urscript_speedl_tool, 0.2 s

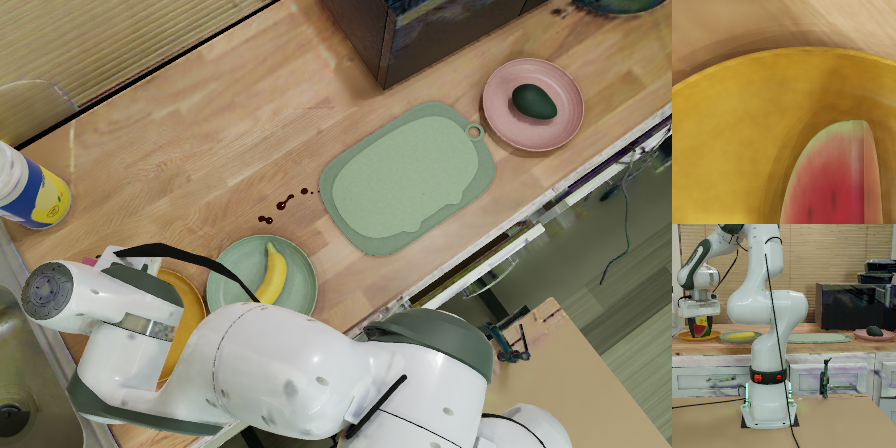R -320 971 80, 3 100 -2, 26 1 96, 75. Camera 991, 0 97 25, 100 0 0

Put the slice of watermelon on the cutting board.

speedl(in_tool([0.000, 0.000, -0.002, -0.01, -0.02, -0.03]), a=5)
rq_move(67)
